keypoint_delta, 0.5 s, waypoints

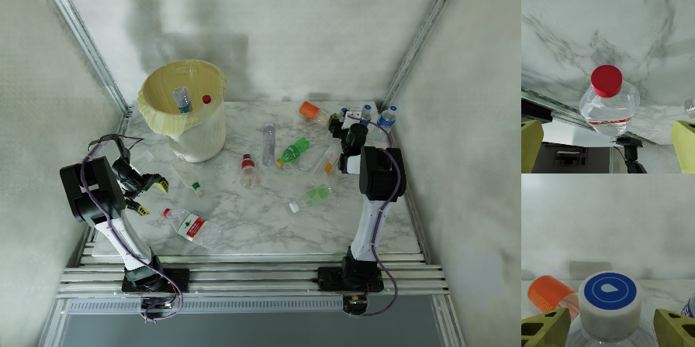R 322 824 742, 0 10 99, 100 0 0, 56. L -347 881 408, 47 84 -28, 49 2 87, 85. Camera 963, 1 86 51, 100 -1 0

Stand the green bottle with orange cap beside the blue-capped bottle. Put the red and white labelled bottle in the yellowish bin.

R495420472487543489489501505 L500500500502500504498500496
